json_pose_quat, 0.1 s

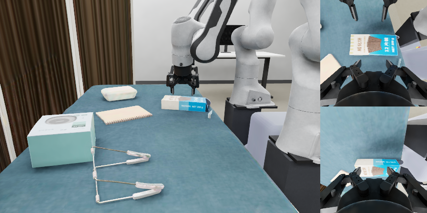R 320 -266 97, 10 40 -91, -97 23 -1, 85. L 339 -111 95, -8 -34 -94, -98 22 0, 81. Camera 467 909 360, -2 -95 -31, -100 2 0
{"right": {"position": [0.320, -0.266, 0.097], "rotation": [0.167, -0.608, 0.766, 0.129], "gripper": 0.085}, "left": {"position": [0.339, -0.111, 0.095], "rotation": [0.138, 0.614, -0.769, 0.109], "gripper": 0.081}}

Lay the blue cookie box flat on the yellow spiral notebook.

{"right": {"position": [0.317, -0.265, 0.079], "rotation": [0.184, -0.604, 0.762, 0.145]}, "left": {"position": [0.340, -0.112, 0.078], "rotation": [0.138, 0.613, -0.770, 0.110]}}
